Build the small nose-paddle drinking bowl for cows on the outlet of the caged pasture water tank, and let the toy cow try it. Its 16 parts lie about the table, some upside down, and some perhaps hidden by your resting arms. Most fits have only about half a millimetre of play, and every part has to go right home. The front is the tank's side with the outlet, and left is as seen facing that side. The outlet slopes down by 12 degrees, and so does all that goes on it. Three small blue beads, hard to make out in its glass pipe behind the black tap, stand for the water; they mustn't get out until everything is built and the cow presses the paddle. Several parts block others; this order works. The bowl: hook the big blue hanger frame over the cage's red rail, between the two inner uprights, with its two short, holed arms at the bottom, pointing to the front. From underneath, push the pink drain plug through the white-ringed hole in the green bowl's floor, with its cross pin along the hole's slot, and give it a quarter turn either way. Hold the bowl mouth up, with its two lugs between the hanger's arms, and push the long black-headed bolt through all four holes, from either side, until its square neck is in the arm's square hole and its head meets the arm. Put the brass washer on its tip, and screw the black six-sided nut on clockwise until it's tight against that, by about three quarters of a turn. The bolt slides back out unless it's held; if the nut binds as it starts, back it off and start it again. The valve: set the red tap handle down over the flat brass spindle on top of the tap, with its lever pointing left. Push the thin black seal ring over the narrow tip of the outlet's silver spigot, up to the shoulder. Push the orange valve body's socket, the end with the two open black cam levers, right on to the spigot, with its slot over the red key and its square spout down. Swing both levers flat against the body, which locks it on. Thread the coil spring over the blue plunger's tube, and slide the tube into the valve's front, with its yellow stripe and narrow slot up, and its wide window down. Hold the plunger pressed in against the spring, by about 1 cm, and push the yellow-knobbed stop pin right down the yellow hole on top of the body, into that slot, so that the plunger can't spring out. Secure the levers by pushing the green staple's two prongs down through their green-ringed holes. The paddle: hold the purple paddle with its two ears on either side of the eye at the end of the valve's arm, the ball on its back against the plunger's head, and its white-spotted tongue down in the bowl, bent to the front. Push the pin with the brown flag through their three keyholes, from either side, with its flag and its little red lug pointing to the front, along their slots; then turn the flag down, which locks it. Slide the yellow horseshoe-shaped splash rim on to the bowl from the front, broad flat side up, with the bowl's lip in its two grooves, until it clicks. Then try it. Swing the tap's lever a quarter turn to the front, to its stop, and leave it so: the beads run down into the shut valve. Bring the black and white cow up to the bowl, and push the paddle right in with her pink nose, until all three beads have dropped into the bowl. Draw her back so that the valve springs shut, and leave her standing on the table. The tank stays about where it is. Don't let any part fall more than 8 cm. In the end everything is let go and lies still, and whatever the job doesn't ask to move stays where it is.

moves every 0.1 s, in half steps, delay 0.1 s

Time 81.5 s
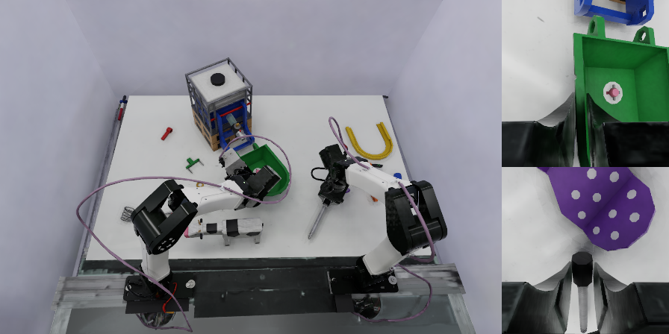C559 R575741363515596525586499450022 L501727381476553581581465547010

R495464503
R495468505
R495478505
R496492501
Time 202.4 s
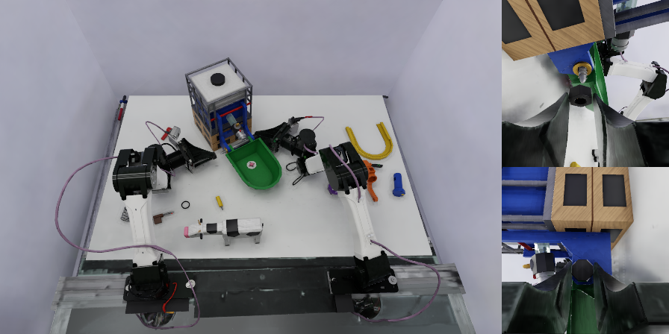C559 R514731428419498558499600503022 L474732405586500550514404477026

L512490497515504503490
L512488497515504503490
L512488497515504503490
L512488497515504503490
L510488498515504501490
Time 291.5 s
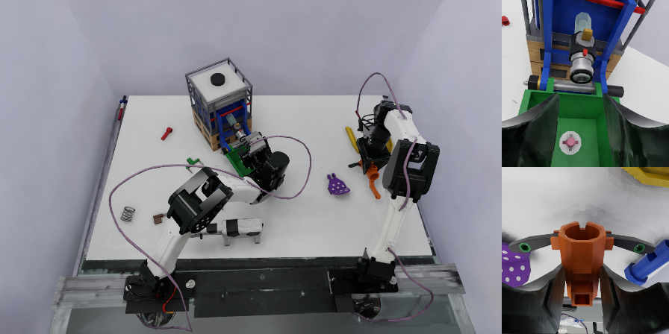C559 R614735389498600494599502511036 L504714405453505588585477547049

R501476506
R501480504
R501482504
R500486502
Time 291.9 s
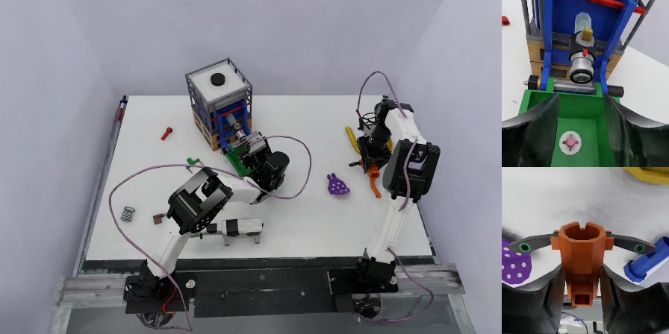C559 R614733389499600495599502511036 L504714405453505588585477547049

R500492502
hold
R500504500
R500506500
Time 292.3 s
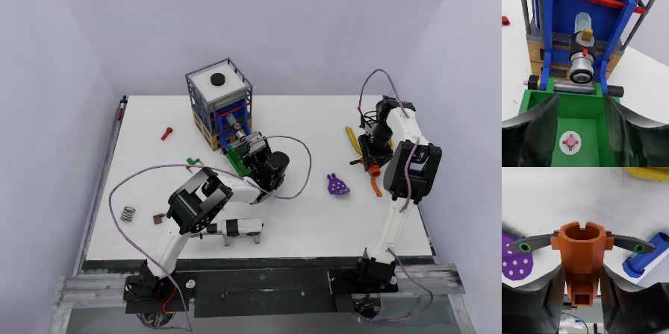C559 R614731390499600497599501511036 L504714405453505588585477547049

R498506500
R500506500
R500506500
R500506500
R500506500
R500506500
R500506500
R476486501508496510490 L489494494493506508500
R454464504517494521490 L479486486487514515500
R448458503519492522490 L476482483485516518500
R430440507527494531490 L471454480484520520500
R420434510532496534490 L463432482484522520500
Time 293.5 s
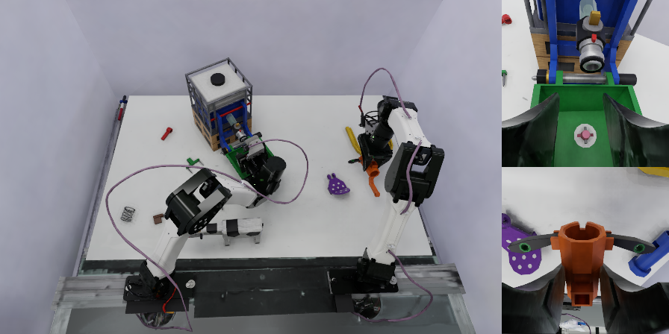C559 R611726389493600503599507511036 L502718402458508591590487542049

R428452508527496531490 L464440484485518518500
R428458508523502532490 L450442487484516518500
R429466512522508534490 L440448487480516519500
R433472511518512535490 L431456485478514521500
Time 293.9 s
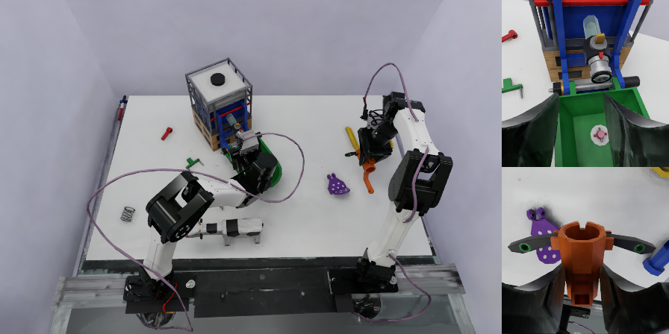C559 R604719389481597515598518510036 L496710399465512593593496535049

R433470511518514535490 L422448491483508516500
R433466513518516537490 L421446497488504509500
R433466513518516537490 L418454500488502509500
R433466513516516537490 L415456503489500505500
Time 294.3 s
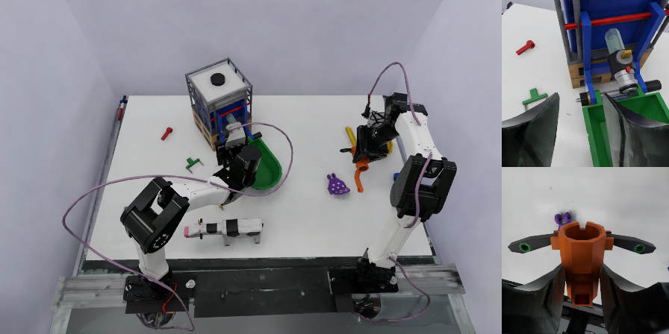C559 R597716389470593522595530503036 L484703399466517593594502534049

R434466515515518540490 L413452503490498502500
R436466514513516540490 L416452502492496500500
R433464513513516540490 L415452505494494499500
R431462513511514543490 L415454505494494499500
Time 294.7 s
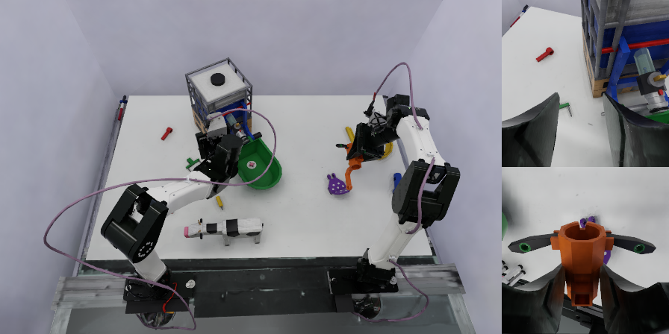C559 R591712389460587529590543494036 L470698401463520591593502538049

R429462512511514543490 L417452506496494499500
R431460511511512543490 L418446508497494497500
R428460510510512545490 L420436510499494496500
R429456512512510544490 L423430511501494496500
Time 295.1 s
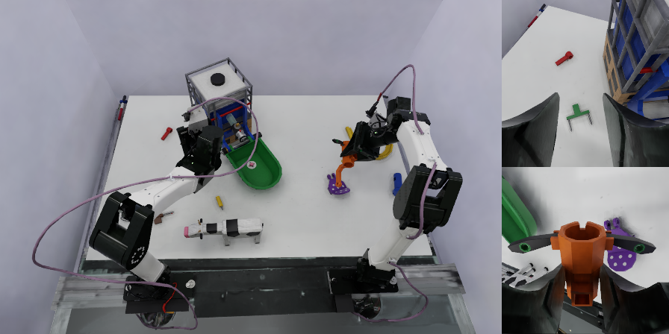C559 R585709389451580535582556486036 L456695402457524587590503543049

R425454511510506547490 L423426511503494495500
R422452509510504547490 L422426509503494495500
R422452509510502547490 L422428509503494495500
R413446505512498553490 L448438505503498495500
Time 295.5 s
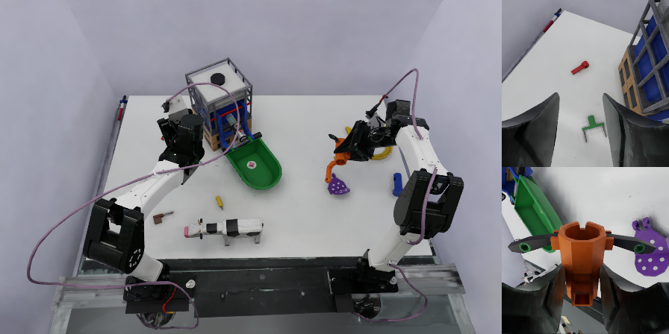C559 R578705389441571539570569481036 L444689405453526584587501549049

R404436503511496559490 L475452499
R394428501514488562490 L497462497504504499500
R389420498514484564490 L501464496506504499500
R412432499516484552490 L499460496508502500500
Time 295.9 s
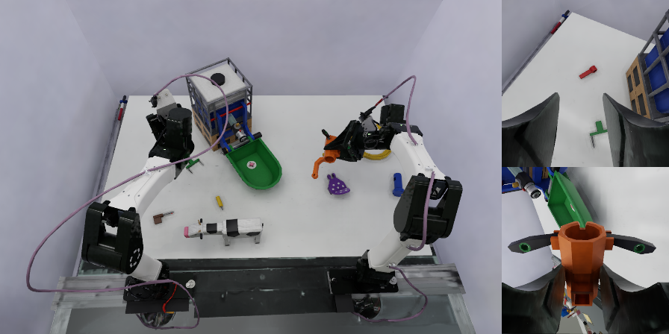C559 R566700389427555541552583481036 L440688405453528583587501549049

R415430496517478549490 L499458496508502500500
R414426492519474549490 L500460498508502500500
R425434492519474541490 L500468500506500501500
R418434483519468539490 L498486500
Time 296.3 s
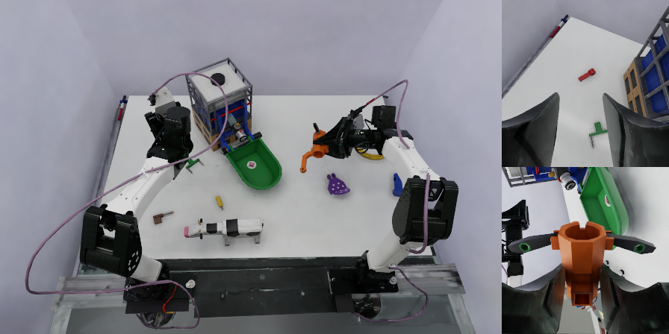C559 R556694390417539539537592486036 L440682405453525585587499548049

R427434484522466536490
R428438481522466534490 L498508500
R444454480518470527490 L500508500
R453464482515472523490 L500508500
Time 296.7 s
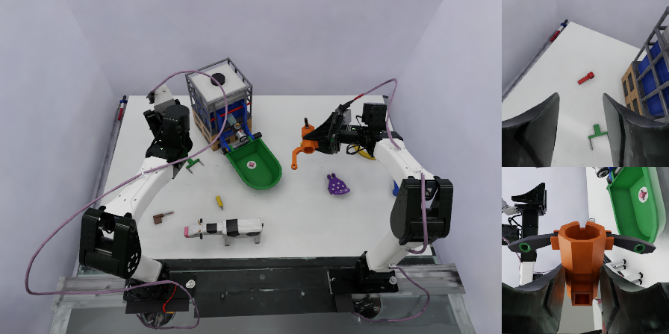C559 R547687389409526533526596495036 L440682405453525585588499548049

R459470482515474519490 L498508500
R460476484512476518490 L498508500
R461482482512476516490 L498508500
R466488483509478514490 L500508500
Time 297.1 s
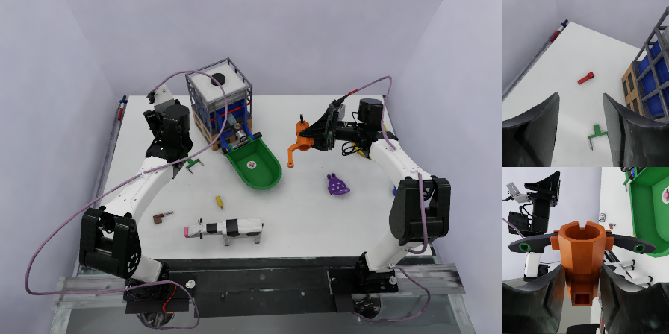C559 R543682388406519528520598502036 L440682405453525585588499548049

R470494484507478513490 L500508500
R470498486507478511490 L500508500
R468500487507478511490 L498508500
R473502488506480509490 L500506500
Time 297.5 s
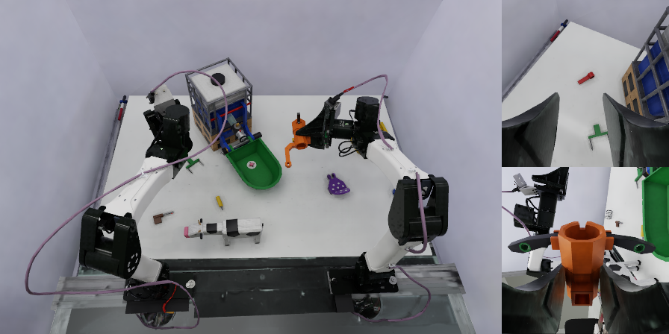C559 R541680388404515525516599504036 L440682405453525585587499548049

R479500488506484507490 L500506500
R483502489506486507490 L500504500
R486504491505486505490
R485506489505486505490
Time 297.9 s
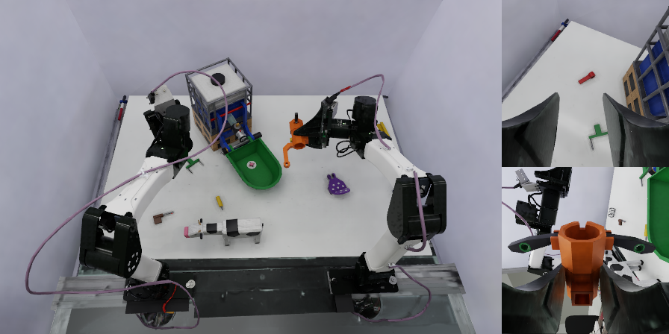C559 R539679388404513523515599506036 L440682405453525585587499549049

R487508489505486505490
R488506490503488503490
R494504493503492503490
R497502497
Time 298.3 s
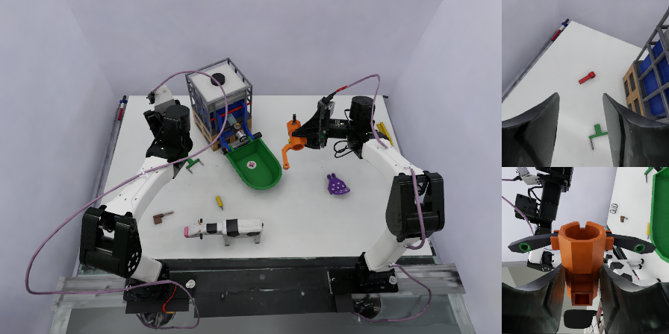C559 R538680387402511518513599507036 L440682405453525585587499549049

hold
hold
R500506500
R500506500
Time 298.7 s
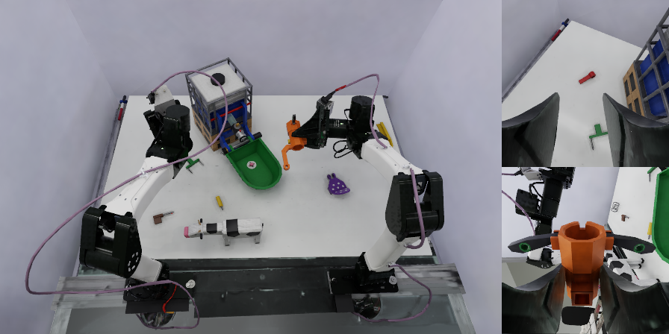C559 R538680386402510517512599510036 L440682405453525585587499549049

R500504500
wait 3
L523500493508508488500
L548500487515516476500
L567500481523524466500
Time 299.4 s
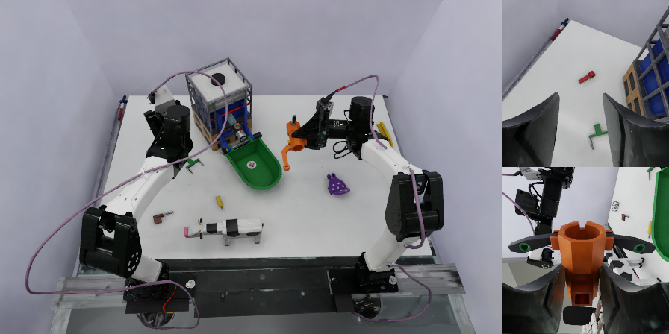C559 R538680386402510517512599509036 L441685404454527585588499548049

L575480479532528458500
L576460483538528451500
L579452487540528448500
L583456486535530447500
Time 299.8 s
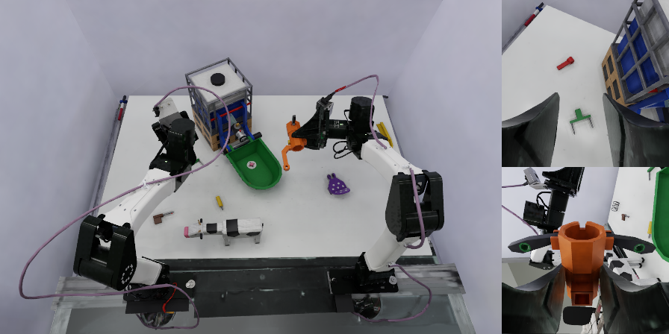C559 R538680386402510517512599509036 L451687400469525592591479537049

L585464485533532448500
L584464483530532448500
L584462481529532446500
L584456481529534446500
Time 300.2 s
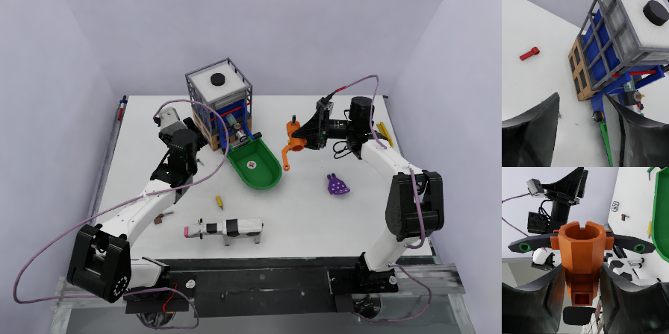C559 R538680386402510517512599509036 L462688397485522596588458523049

L584456479527534445500
L583454477525536445500
L587454475523536446500
L586454473521538446505
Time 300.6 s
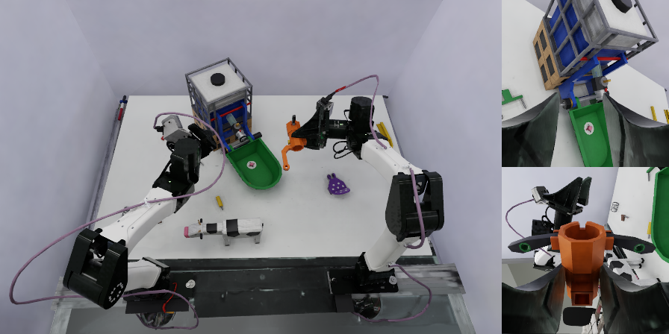C559 R538680386402510517512599508036 L472688394502517598579439509049

L586454471519538447505
L586452471518538445500
L585450469516540445500
L587452466515540446500
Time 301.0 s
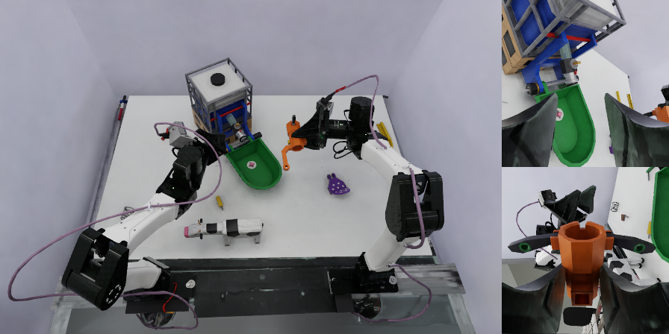C559 R538680386402511517512599508036 L483687390520512597564423496053

L587456466511542448500
L587462466507542449500
L586466464504544452500
L584466463502544452500
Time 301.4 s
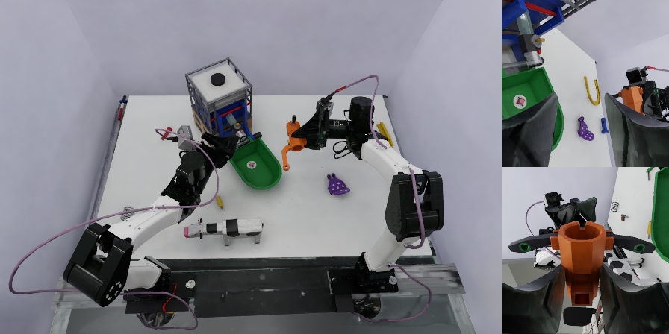C559 R538680386402511517512599508036 L494686387537506593545412488053

L585466459502544452500
L585464457500546453500
L585464457498546455500
L582462455498546455500
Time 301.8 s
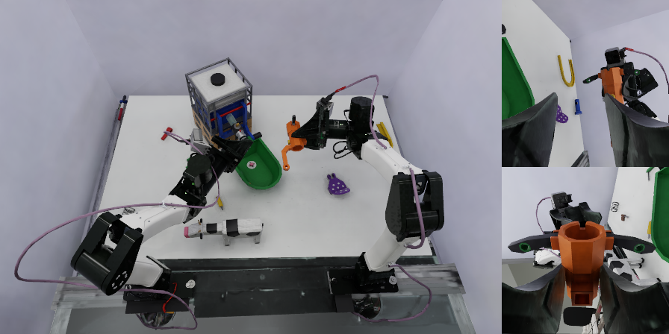C559 R538680386402511517512599508036 L506687383553502585525404486053

L582458455499546457500
L584454453499548457500
L584448455499548457500
L562440464502538465500
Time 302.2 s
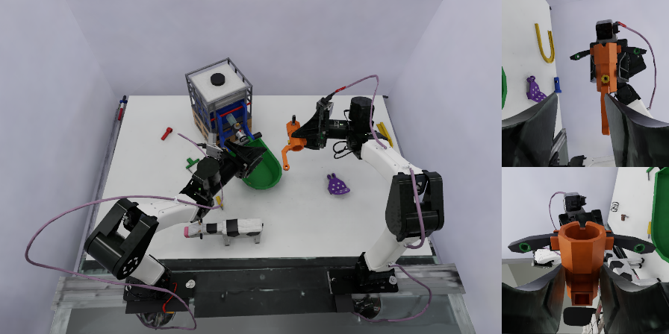C559 R538680386402511517512599508036 L518690378568500573509401492053

L557432471505536466500
L552430474507532468500
L554436476507532468500
L542448476507526476500
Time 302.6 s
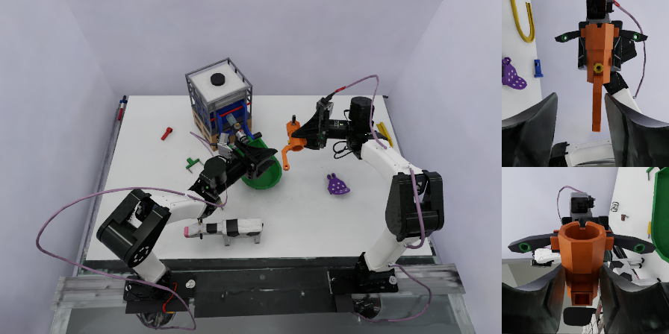C559 R538680386402511517512599508036 L526687376576495564496400496053

L531448485508520480500
L528444490511514485500
L530446495511512487500
L528454496512510489500
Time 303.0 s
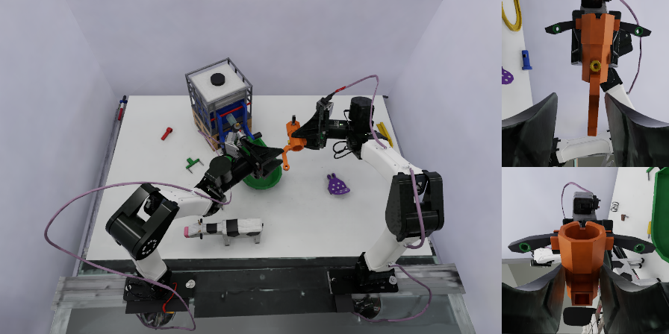C559 R538680386402511517512599508036 L530686375579492561492400497054

L524458499510508490500
L522460499510506490500
L523460501510506490500
L516458500510506492500
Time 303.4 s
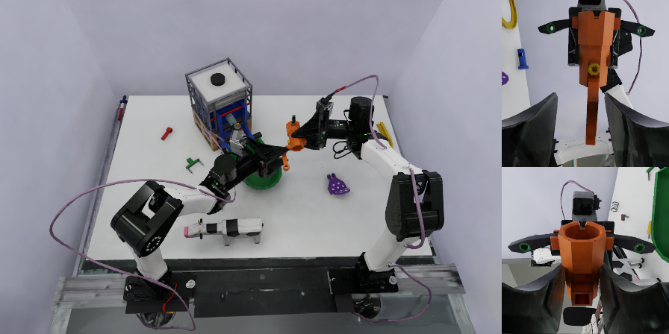C559 R538680386402511517512599508036 L533685376580491559491400497054

L510460500510504492500
L505462497510504492500
L505464495508504492500
L505464495508504492500
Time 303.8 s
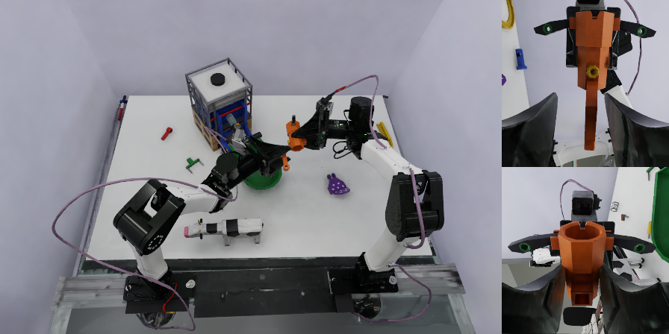C559 R538680386402511517512599508036 L534685376580491559491400497054

L505464495508504492500
L503466495508504492500
L501474496507504494500
L501482496505502497500
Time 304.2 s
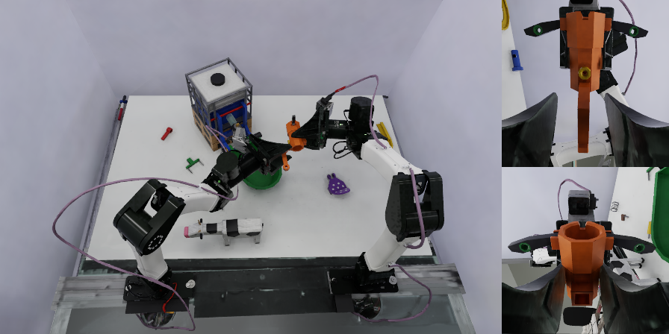C559 R538680386402511517512599508036 L534682377580487558488401495054

L499490496
L500494498
L500496498
L500496498
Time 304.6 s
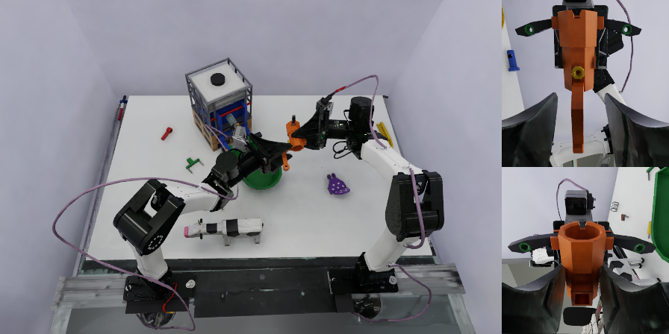C559 R538680386402511517512599508036 L534681376580486558487401494054

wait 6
L510498506502502498500
L519498512
L524500517502504498500
L525514519
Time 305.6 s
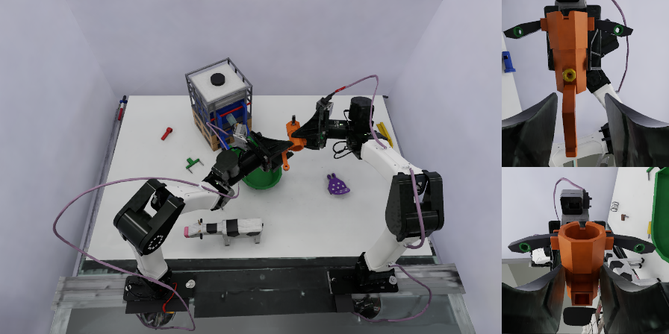C559 R538680387402510518512599508036 L536678377581483557485401491054

L523522520
L520518518
R495500497 L520512518
R495500497 L522510518
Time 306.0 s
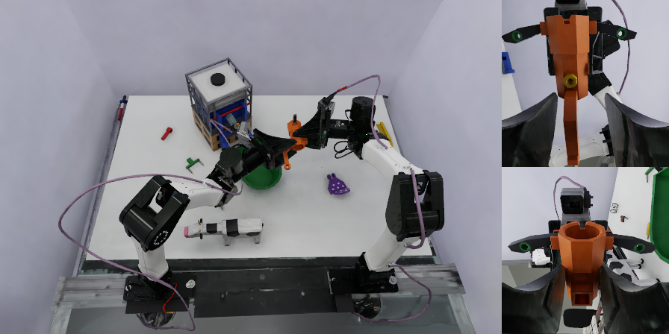C559 R539680387402511519512599508036 L538679379581483556486401492054

R493500495 L525510519
L518512515
R504500501 L511516512
R505500503 L507516511
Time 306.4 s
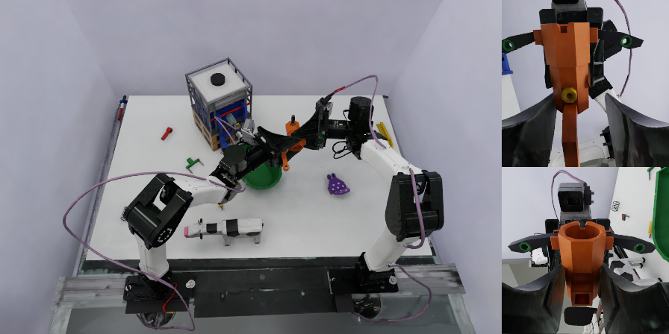C559 R537680386402511517512599508036 L540678380582483555486401491054

R505500503 L505516511
R504500501 L505516511
L504516509
L504516509
L501516506
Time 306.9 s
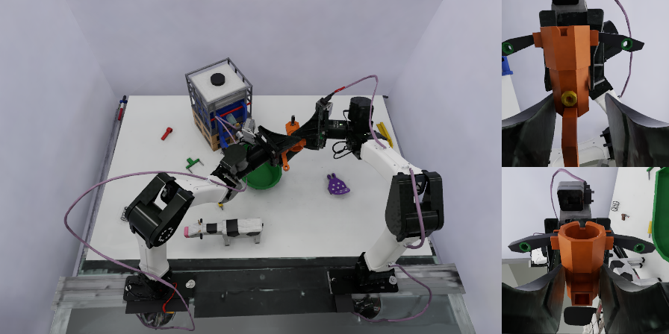C559 R537680386402511517512599508036 L541678380582483555486401491054

L499514504
L499510504
L498506500
L498506500
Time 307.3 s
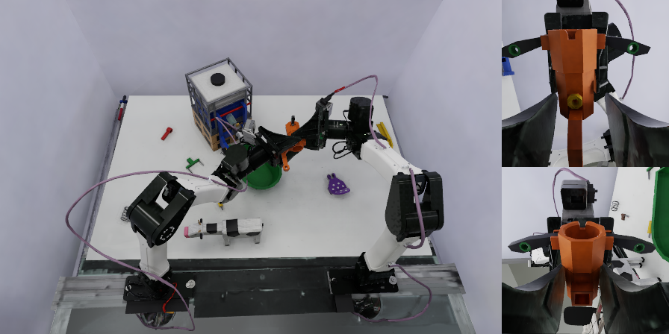C559 R537680386402511517512599508036 L541680381582484556486401493054

L498504500
L500504500
L500504500
L500504498
L500504500
L498504500
L500504500
L500504498
hold
L498504498500500500460
L498504498500500500460
L500502498500500500460
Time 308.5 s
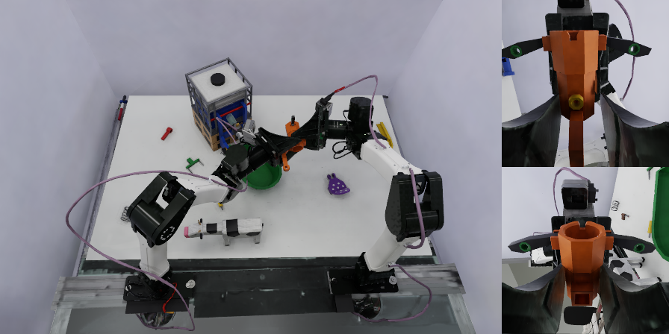C559 R537680386402511517512599508036 L541680381582485556486401493036

L498498500500500500465
L498498500500500500465
L498498500500500500465
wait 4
R500500502500502500514
R500500502500502500514
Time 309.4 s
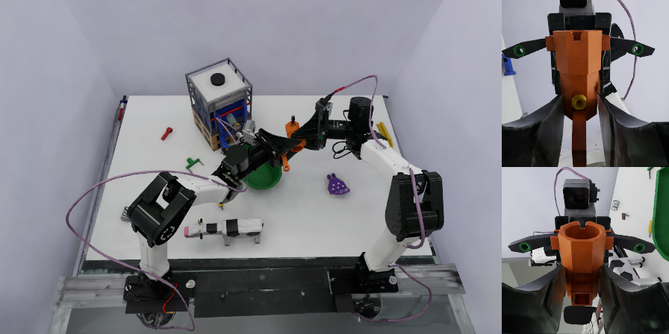C559 R537680386402511517512599508036 L541680381582485556486401493036

R500500502500502500513
L500494498
L502492498
L502492500
